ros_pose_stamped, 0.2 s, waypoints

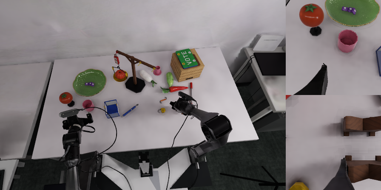R 275 -256 47, 29 -22 -93, -60 -80 0, 53. L 209 343 205, 73 18 -66, 22 -98 -2, 94. Camera -148 1 1034, 49 -1 -87, -7 -100 -3
right_pose: {position: {x: 0.2746, y: -0.2563, z: 0.0473}, orientation: {x: 0.934, y: -0.308, z: 0.173, w: 0.059}}
right_gripper: {position: 0.0532}
left_pose: {position: {x: 0.2087, y: 0.3425, z: 0.2047}, orientation: {x: -0.906, y: -0.094, z: -0.410, w: 0.054}}
left_gripper: {position: 0.0945}

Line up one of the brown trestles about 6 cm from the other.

right_pose: {position: {x: 0.2726, y: -0.2563, z: 0.0319}, orientation: {x: 0.935, y: -0.307, z: 0.168, w: 0.058}}
right_gripper: {position: 0.0120}
left_pose: {position: {x: 0.2086, y: 0.3425, z: 0.2046}, orientation: {x: -0.906, y: -0.094, z: -0.410, w: 0.054}}
left_gripper: {position: 0.0954}
